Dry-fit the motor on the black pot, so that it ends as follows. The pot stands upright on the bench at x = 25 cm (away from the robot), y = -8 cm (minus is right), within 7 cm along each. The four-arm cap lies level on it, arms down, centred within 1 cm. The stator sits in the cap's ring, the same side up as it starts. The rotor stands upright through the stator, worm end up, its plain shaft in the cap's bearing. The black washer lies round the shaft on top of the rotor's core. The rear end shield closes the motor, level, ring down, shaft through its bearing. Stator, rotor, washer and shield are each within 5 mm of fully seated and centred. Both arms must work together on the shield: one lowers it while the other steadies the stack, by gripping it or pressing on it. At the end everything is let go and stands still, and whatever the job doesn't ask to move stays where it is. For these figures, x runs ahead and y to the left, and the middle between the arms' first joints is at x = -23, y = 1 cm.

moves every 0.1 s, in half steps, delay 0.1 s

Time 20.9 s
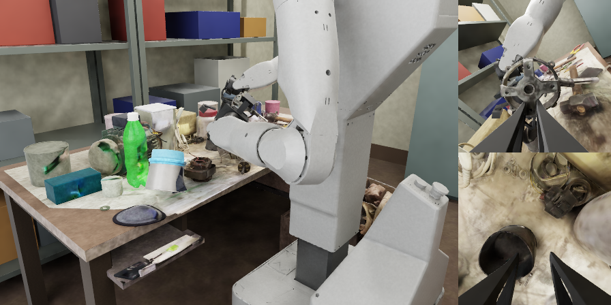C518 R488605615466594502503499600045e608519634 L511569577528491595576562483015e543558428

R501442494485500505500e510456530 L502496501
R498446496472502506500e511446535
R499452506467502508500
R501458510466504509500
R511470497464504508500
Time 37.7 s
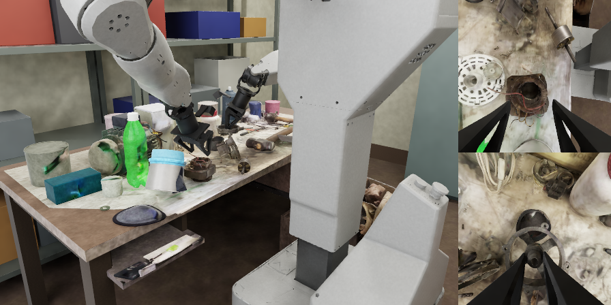C518 R498591604457589512526500596026e619514637 L479590523526589537581501442065e456491407

R467498501 L497510508501500498519
R471500501 L498522511502500497508
R475502503 L497528512502500497500
R475502506501500503490 L506526513
R485500502 L507518507
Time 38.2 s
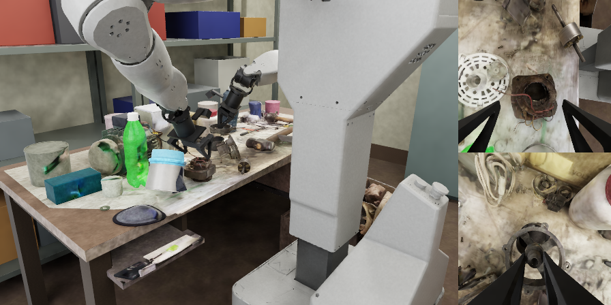C518 R491591605455588514526498596026e613515636 L476593526526588539582501442089e456493409

R488506500 L511516502501500498500
R490508501 L509518501
R489508498 L507518497
R492510497 L507516500
R495514497 L508516503
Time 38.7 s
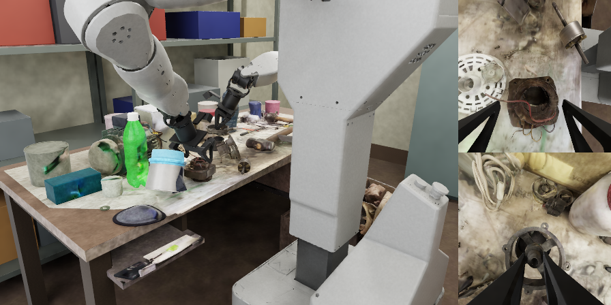C518 R489592606455588514526498596026e611516636 L478596527528588539582500442089e456496410

R497516498 L508516503
R498518496 L507516500
R499512494 L506510499
R501508494 L506506499
R501506494 L506502499
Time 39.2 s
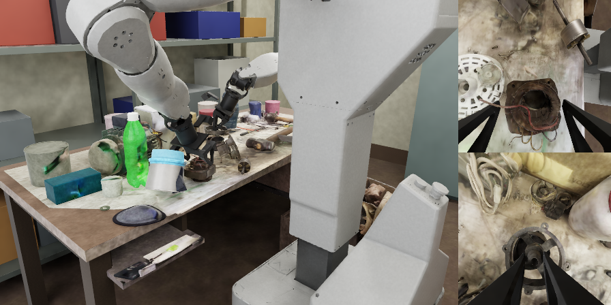C518 R487593608454588515526497596026e610516636 L478598527528588539582500442089e456497411

R501506494 L504502498
R503506495 L504504498
R501506494 L504504498
R501506494 L506502499
R503506495 L506502499
R501504494 L504504498
R502504497 L504504498
R502506497 L506502499
R503506495 L504502498
R503506495 L504502498
R503506495 L504502498
R502506497 L504504498
R502506497 L504504498
R500504496 L506502499
R500502496 L506502499
R500502496 L503502499
hold
L503502499
L503502499
L504502498
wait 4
R501504498
R500506496 L503502499
R501508494
R501508494
R500506496 L502502501
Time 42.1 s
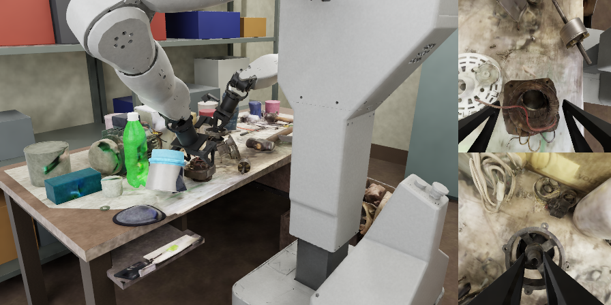C518 R487595605454588514526499597026e609517635 L479599527528588539582500442089e456498411

R499506497 L502502501
R500508500 L504502500
R500508500 L503502499
R502508501 L503502499
R500506500 L503502499
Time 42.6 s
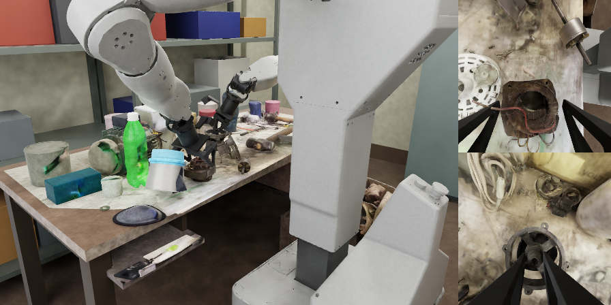C518 R487596605454588514526498597026e609518635 L479599527528588539582500442089e456498411

Re504510493
Re504510493
R503504499
R503504499
R503504499
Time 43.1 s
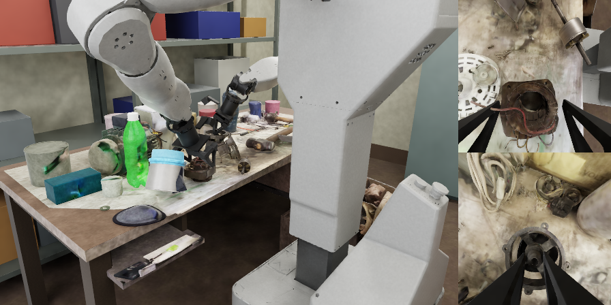C518 R487597605454587514526498596026e610519634 L480599527528588539582500442089e456498411

R503504499
R503504502
R502502501
hold
R502502501500500500521 L500500500500500500460
R502502501500500500520 L498500499500500500460
R502500501500500500518 L500500500500500500460
L500500500500500500460
L500500500500500500460
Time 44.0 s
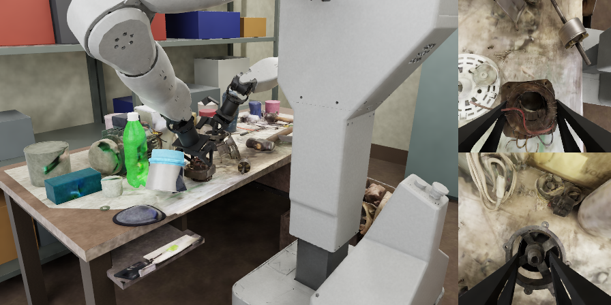C518 R487597604454588514526499596044e610519634 L480599527528588539582500442067e456498411

L500500500500500500460
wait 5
R503488499 L496474502
R506474499 L495448504
R509466496 L493428512504494498490
R508462503 L489410529510488495490
R506466506 L486412541514488497490
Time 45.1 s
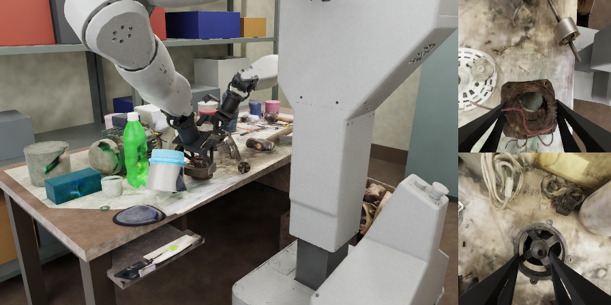C518 R488593602454588513525499597044e611518634 L480595524528589537583496445067e456495409

R513474506500496504500 L485424559514486500490
R520478505500492507500 L490436569511484497490
R527480514501492510500 L498436579512486496490
R519488514501496506500 L501446567512492496490
R520494510500496504500 L501450571513494498490
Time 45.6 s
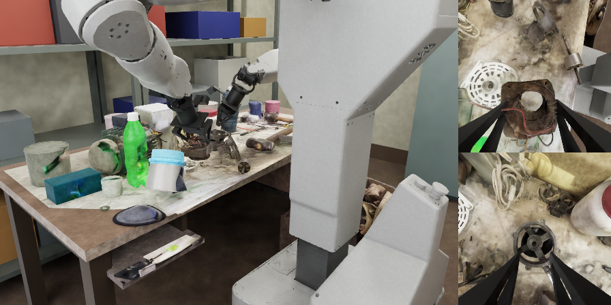C518 R492587604449585511521500598044e617515637 L478583535524586545590497457067e455494410

R521492508500492504500 L498454579510490499490
R524490508499492506500 L496450589510488499490
R518492509500496504500 L500450580513494498490
R520494517501498506500 L504454578513496498490
R519494512500494507500 L502460581508492498490
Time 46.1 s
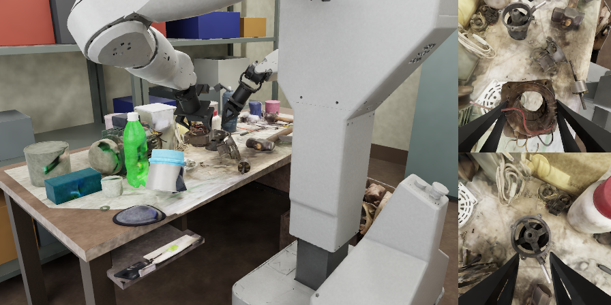C518 R496585606445583508516501599044e624511638 L478577549521584550593497464067e453502419

R523494509499492506500 L498458591507488500490
R517496511 L502454581512494500490
R516494512501496506500 L508452582513496498490e482516555
R515492509500494507500e533494497 L508458582508492498490e482516564
R522494506499492506500e535492496 L498458591508490503490
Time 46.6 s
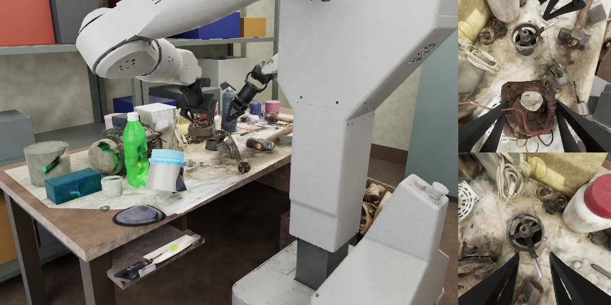C518 R499584608440580505510502599044e630507639 L479575562518584551596496473067e452509429

R519500507 L500452580513496501490
R521502508500496504500 L509452581512494500490
R517496506499492509500 L508460582507490500490e487512570
R521496504499492506500 L504466580506490501490e482504571
R524496510500492507500 L511454592510492499490
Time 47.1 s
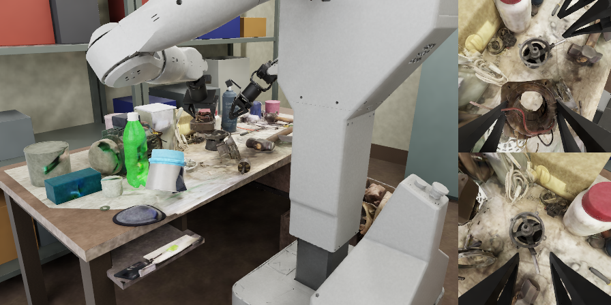C518 R502582609435576500503503600044e636505639 L480574576512585551598497482067e450515443

R522492514500490512500 L509446600512490500490
R516496508500494507500 L505454576511492502490e487498563
R517496511500494507500 L510464567509492501490e484488560
R516492508500488512500 L510464567506490499490
R520492505499486513500 L498462579506486506490
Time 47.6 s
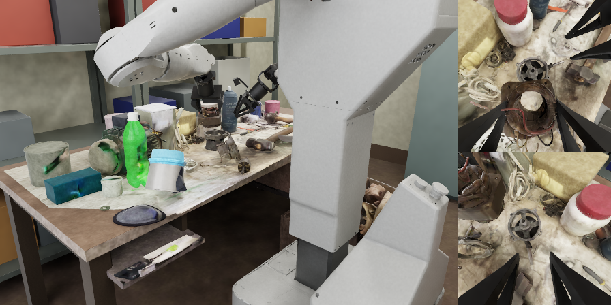C518 R507580611429570495495503600044e643501638 L484573589510585551599495489067e449517458

R523494512500488512500e537490490 L508458585510486504490e498502579
R522492514499488513500e535492489 L521466572506486499490e492490573
R521498508499488513500 L516470562503486499490
R518506504499492506500 L503466549505492503490
R513502506499492506500 L496470545506488506490e490482546
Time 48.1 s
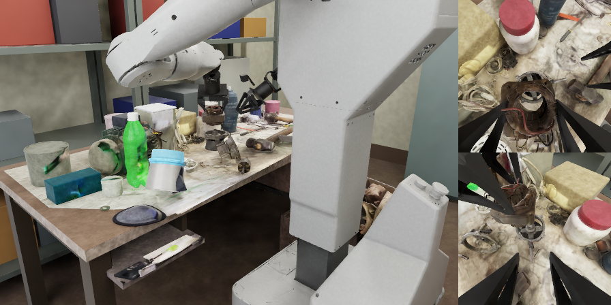C518 R510577612422561485483503598044e650499637 L487573601501587549600498501067e450520472

R510496506499490509500 L497480536501482503490e488476549
R510498506500494507500 L492478532501486506490
R512500507501494506500 L496470537510494504490
R510500504500492507500 L494472532511496502490e480464525
R510500504499492506500 L491482523506496501490e474454524
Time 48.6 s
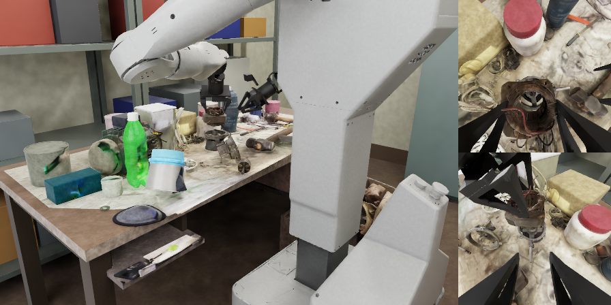C518 R512576613420556479475501597044e652497637 L488576604495588547599500510067e450519479

R509502505 L485474521505498503490
R509500505500496504500 L481466531510498504490
R508498503499492509500 L483468532512498503490e483468516
R510500504499492509500 L489476526511498502490e482466517
R509504505 L492472524509500501490
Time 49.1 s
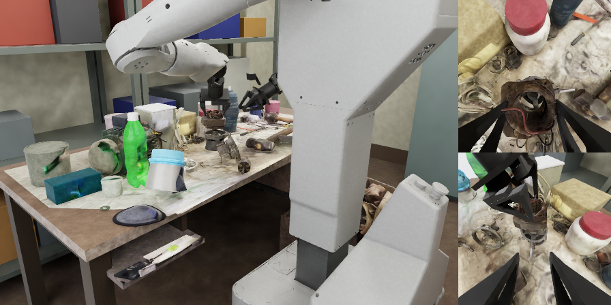C518 R513575613418550473469500595044e653496637 L487579604494589546599501512067e447513481

R506504501 L490462527509498501490
R503504499 L489462526508498503490
L491464525509500501490
L491464525509500501490
L490466524508500503490
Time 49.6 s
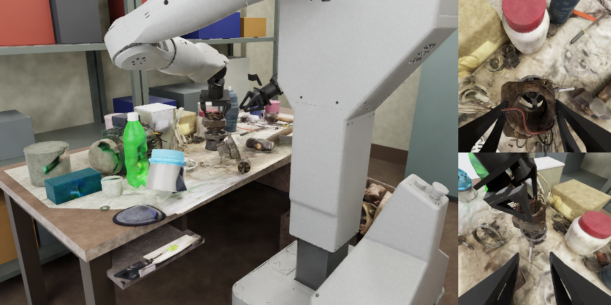C518 R514575614417549472468500595044e654496636 L487579604494589546599500512067e446511482

L491466523508498503490
L491466523508498503490
L495466523509500501490
L494466525509500501490
L494464525509500501490
L492466524509500501490
L492466524508500503490
L493470526508498503490
L494474529509498501490
L497476531509500501490
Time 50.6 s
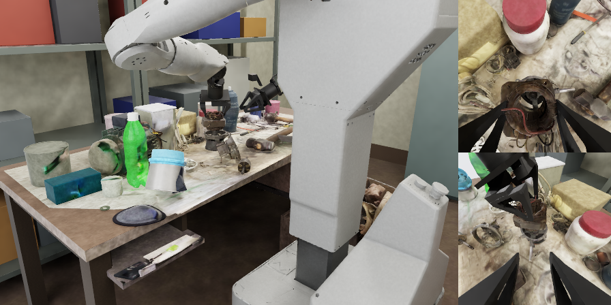C518 R514576614418549472468500595044e654496636 L487580605494589546599501512067e446511482

L497478528509500501490
L498482527506500501490
L499480525507500500490e496488514
L498476522507500500490
L496470521509500501490
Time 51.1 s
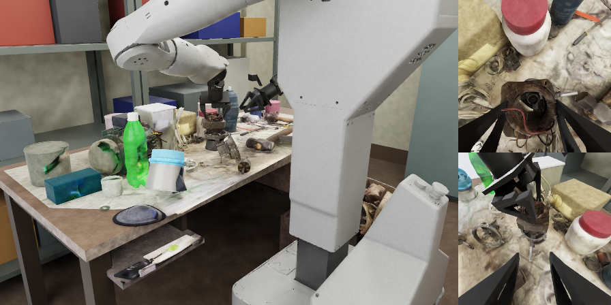C518 R514576614418549472468500595044e654496636 L487582606494589546599501512067e446512484

L491464525508498503490
L491462525508498503490
L494464525509498501490
L494464525509500501490
L493464526509500501490
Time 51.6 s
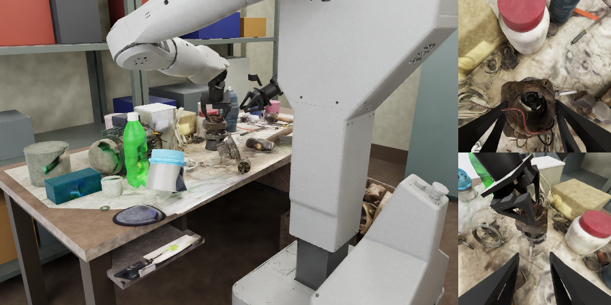C518 R514576614418549472468500595044e654496636 L487582606494589546599501512067e446511484

L492468524509500501490
L491474523508500503490
L491478523508498503490
L491482523508498503490
L496486521509500501490
L499488521509500501490
L499488521507500500490
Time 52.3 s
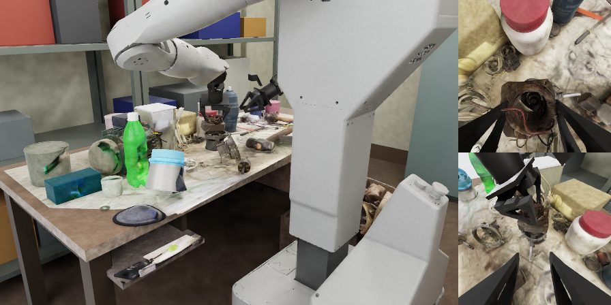C518 R514576614418549472468500595044e654496636 L486584606493588546599502512067e446512484

L497486520507500500490
L498484522507500500490
L495484523509498501490
L496482521509498501490
L497478520507500500490
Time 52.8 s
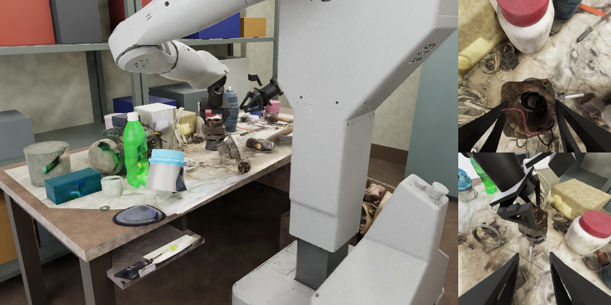C518 R514576614418549472468500595044e654496636 L486587606493588546599501512067e447513484

L496474521506500501490
L495472523506500501490e502502504
L498470522507500500490e502502501
L496472521507500500490
L495472520509500501490
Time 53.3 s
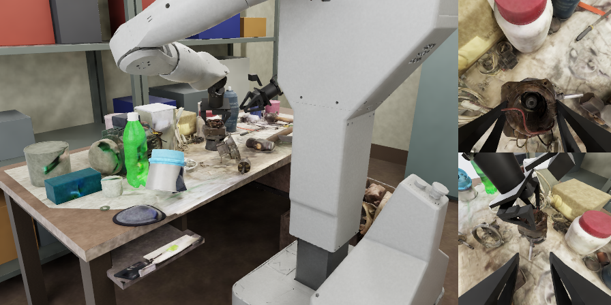C518 R514576614418549472468500595044e654496636 L487588606494589546599501512067e448514484

L494470522508500503490
L492470521508498503490
L495470520507498500490
L496470521507500500490
L496470521507500500490
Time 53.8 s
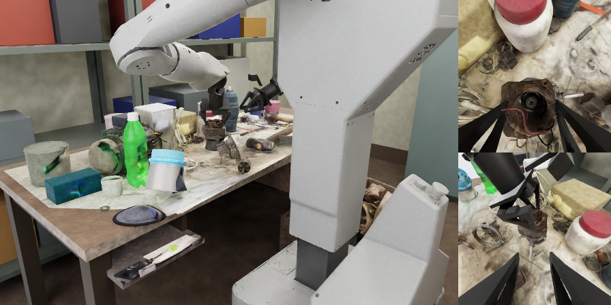C518 R514576614418549472468500595044e654496636 L487588606494588546599501512067e448514484

L496470521509500501490
L494470522509498501490
L494470522508498503525
L496470521507500500525
L496470521507500500522
L495486511503500499505
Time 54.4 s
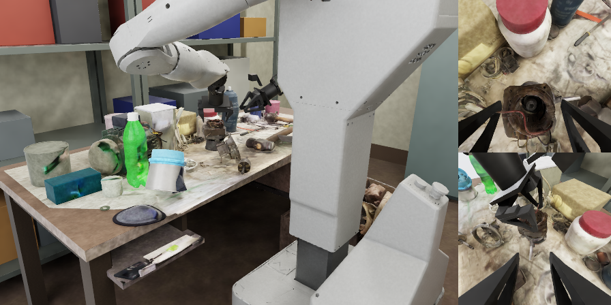C518 R514576614418549472468500595044e654496636 L487584608493587549599501512086e448514484

L498494503
L499496502
L499496502
L499496502
hold
L500492500
L500486496
L503484492
L500484493
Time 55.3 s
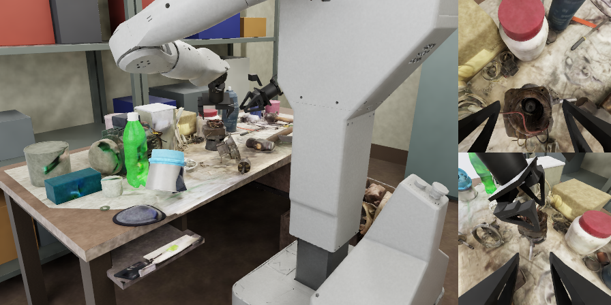C518 R514576614418549472468500595044e654496636 L488582609494586550599501511088e447513484

L495486492
L495488492
L495490497
L494494501
L494494501
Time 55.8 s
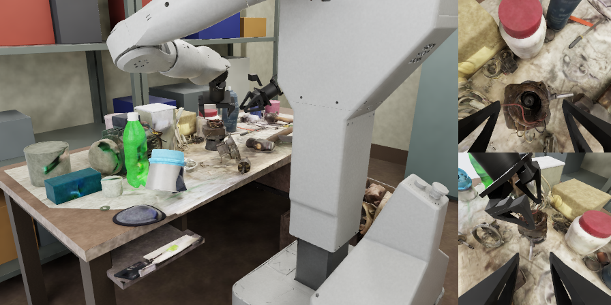C518 R514576614418549472468500595044e654496636 L488581607494586550599500511088e447513483

L494494501
L493494503
L493494503
L496494502
L496494502
L493494503
L496494502
L496494502
L496494502
L493494503
L495494504
L496494502
L496496502
L497496501
L497496501
L496496502
L496496502
L496496502
L497496501
L497496501
L497498501
hold
L497498501
R502502489503496499485 L493488477500500500495
R502506478507490500485 L488480450500502500495
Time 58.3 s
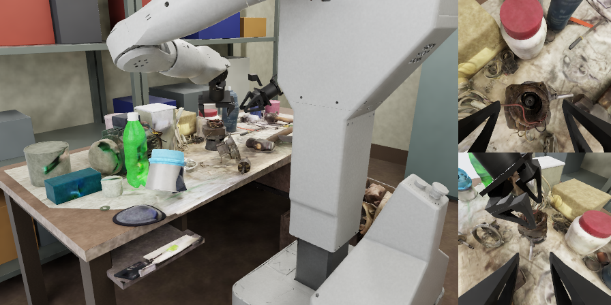C518 R514576614418550472468500595041e654496636 L488580606494586550599500511088e446512481

R503510472507488500493 L483474433499502502495
R505508470504490500500 L480474426497502501495
R503506472504490500500 L483470428498502499495
R501502479503494502500 L492480453500502500495
R501506475503492502500e501514494 L487484452499500502495
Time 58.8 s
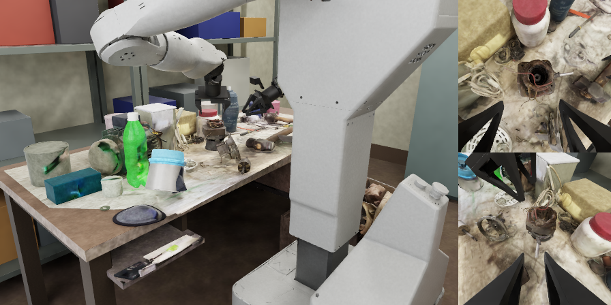C518 R516578609420552469461494592029e654497636 L485573592494586550600501510078e442507468

R503508469506490501500 L491480443498502499495
R509516459506488499500 L489474430498504499495
R507510466503492499500 L483482445500500500495
R503506472504492500500 L483486447500500500495
R506508468506490501500 L486484439498502499495
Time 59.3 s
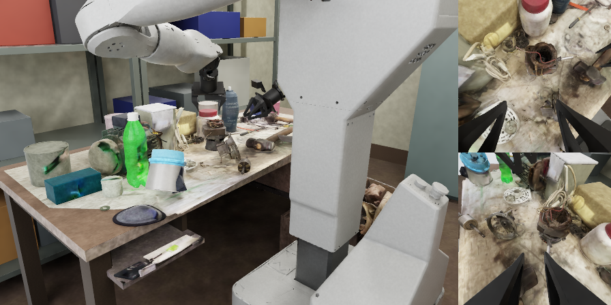C518 R517580602422552465454490588029e653499635 L482568579495587549600501509069e440501454

R508512460506490501500 L487478426498502499495
R506510468504492500500 L481486443499500502495
R505508470504492500500 L482488446499500502495
R505508470504492500500e501516491 L486486439498502499495
R506510464507490500500e502520489 L481482427498502499495
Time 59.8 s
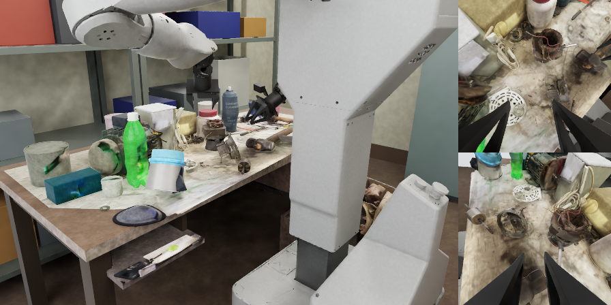C518 R519583596425554462447485583029e653500635 L479564566496587549600501507059e441495440

R508512468503492499500 L477490441497500501495
R508512468503492499500 L478492444497500501495
R505508470504492500500 L481490439498502499495
R504508467506490501500 L474488428498502499495
R501504475504492500500 L475494442497500501495
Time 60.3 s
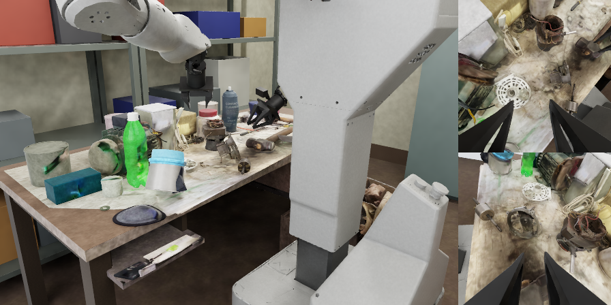C518 R520586589428556459441481578029e653503634 L475560551498587549600500505050e444487425

R502506478504494500500 L475496445499500502495
R503506476504492500500 L479494442500502500495e532474433
R506508468504490500500 L471494428498502499495
R501504475504494500500e500514493 L475502438497498501495
R500504477504494500500e501516491 L479510435497498498500
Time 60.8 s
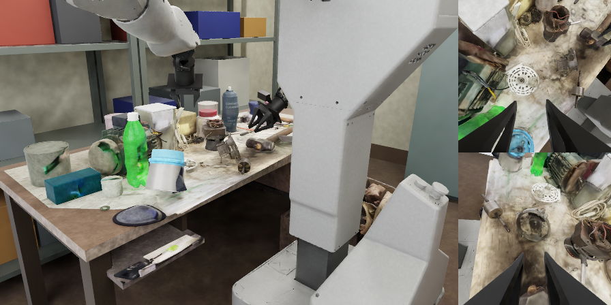C518 R522588583431557457436477573029e652505633 L467557538497587549600502504040e451479409

R504508474504492500500 L475506438498502499500
R506508471504492500500 L470504430
R502504478504494500500 L470506442
R501502479504494500500 L473510445497500498500
R501504479504492500500 L472512443
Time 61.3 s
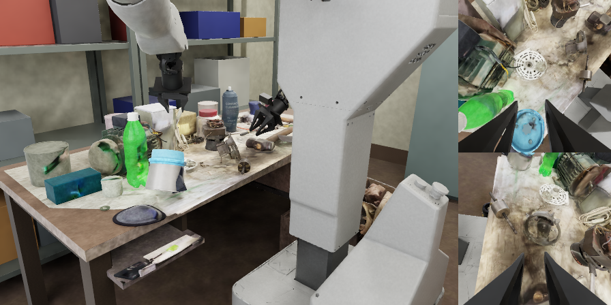C518 R522589578433559455432474568029e651507632 L461557524497588548600502503038e459470396

R501506475504492500500 L464512433
R500504481504494500500 L468512442497498501500
R499502483504494500500 L469516448
R500502481504492500500 L469520448498504499500
R500504477504490500500e498516492 L463524437
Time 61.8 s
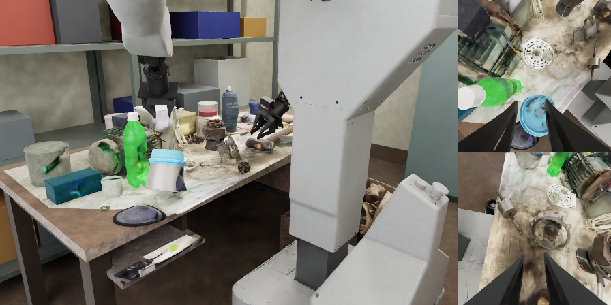C518 R523591573436561454428471563029e650509632 L454559512499588548600501501038e466464389

R499500483504494500500e501514491 L467520447
R499502483504496500500 L467522451497500501500
R505506477504492500500 L465528450e507478493
R501504479504492500500 L462534444497504498500e505478496
R498502485503494499500 L471532449
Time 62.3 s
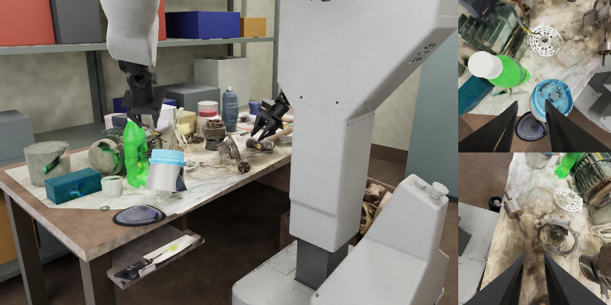C518 R524592570438563453424468556029e649511631 L445563502499588547600502499038e470461385

R498502485504494500500 L463542442494502499500
R497502486506492501500 L464544447
R497502482506490501500 L460544451497504501500
R497498486503494502500 L474534465
R496498488504494500500e497512493 L476536471
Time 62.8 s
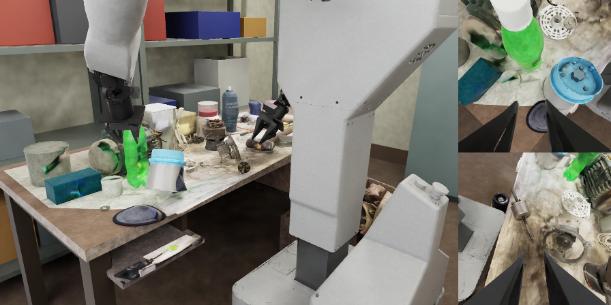C518 R524593566441565451420466550029e647513631 L433571489498590544600503497038e470459385

R497502486507492500500e495514492 L470544469498504499500
R497504482506492501500 L473548471498506496500
R496502476506488501500 L466554467496506500500
R498504477507486500500 L466558472498506499500
R495500485504490500500 L483544482
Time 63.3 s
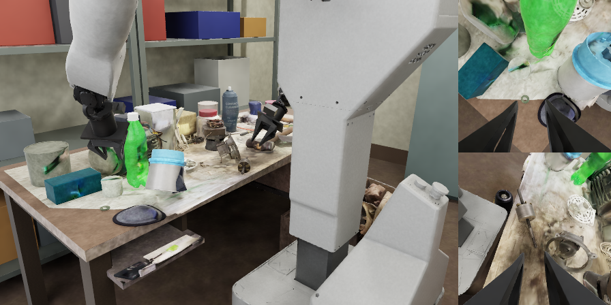C518 R524595562446567450417463541029e645515630 L424580483499590544600504494038e468462387

R487496490508490503500 L486546484497504498500
R489500488511486502500 L483550485496506500500
R487502487513484501500e479516496 L481556486496506500500
R482498487512482503500e477518495 L487558487497506498500
R481498488511484502500 L495552492498506499500
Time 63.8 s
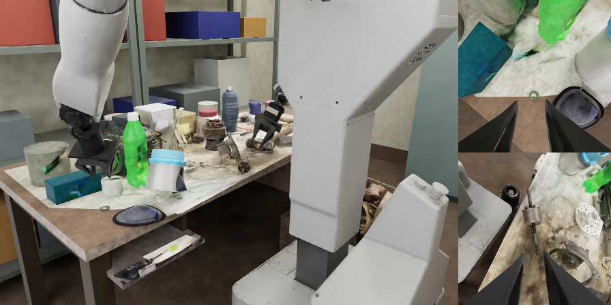C518 R522595559451572450413459527029e640517631 L418591479500591541599504491038e464467391

R484502492511484502500 L499548494497506501500
R487500499508490503500 L504532498
R486498500506494501500 L506528499498504499500
R489504498506492501500 L506528499
R492504497504494500500e494512494 L505528496
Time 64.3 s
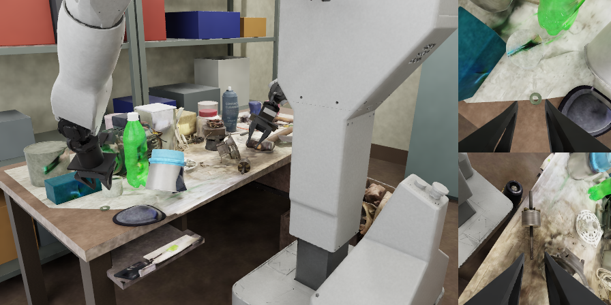C518 R520596557456575450411457515029e636519631 L417599478501592540599505487038e461472394

R491504499e499514490 L509526496
R495504497 L508522498
R499508494 L506522499
R499504494 L508518498
R498504496 L508518498
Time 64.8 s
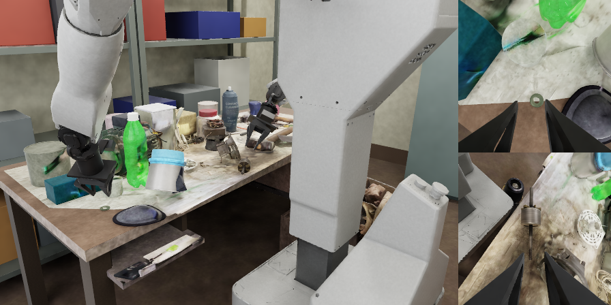C518 R518597558457576451411457513029e635521630 L416603478501592540599504487038e460474396

R498504496 L507518497
R498506496 L507520497
R498504496 L508516498
L508510498
L507506497
